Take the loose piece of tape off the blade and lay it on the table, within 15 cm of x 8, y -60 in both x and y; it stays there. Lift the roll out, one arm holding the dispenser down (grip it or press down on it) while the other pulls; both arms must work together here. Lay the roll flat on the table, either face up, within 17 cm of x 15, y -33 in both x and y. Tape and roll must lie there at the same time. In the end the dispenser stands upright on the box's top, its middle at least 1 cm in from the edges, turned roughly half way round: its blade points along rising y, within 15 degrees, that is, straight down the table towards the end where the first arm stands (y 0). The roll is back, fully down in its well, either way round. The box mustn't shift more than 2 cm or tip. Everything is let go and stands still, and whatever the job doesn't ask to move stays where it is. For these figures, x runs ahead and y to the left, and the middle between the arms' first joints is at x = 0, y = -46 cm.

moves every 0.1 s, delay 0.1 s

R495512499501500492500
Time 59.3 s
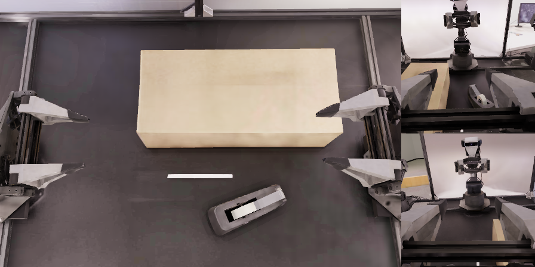C574 R542623286401486500499506600061 L459626286600494500500502400061

R490524499503500485500
R487531498504499480495
R487529497505498480495
R489528497505498481494
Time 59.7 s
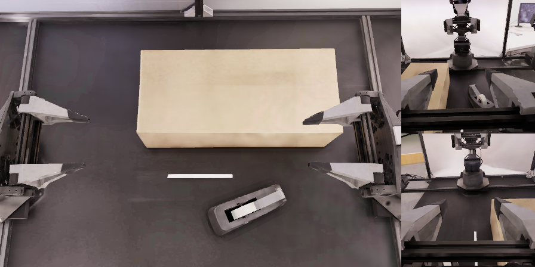C574 R539634286400506500500504600058 L459626286600494500500502400061

R490527498505498481500
R492527498506498481500
R494525498506497481500
R496525498506497481495
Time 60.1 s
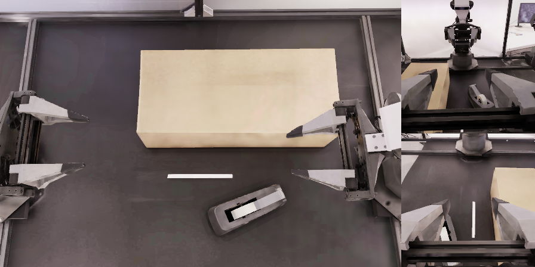C574 R536647285405532498498499600053 L459626286600494500500502400061

R497524498505496481495
R498523497505495481495
R499522496504496481500
R499522496503495482495
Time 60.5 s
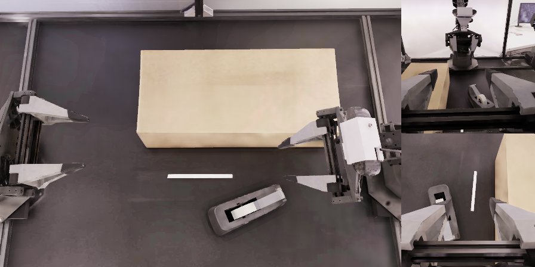C574 R537658284417555497492494600047 L459626286600494500500502400061

R500521494504493482500
R500519492503492482500
R500519492502492482500
R499517490501491484495
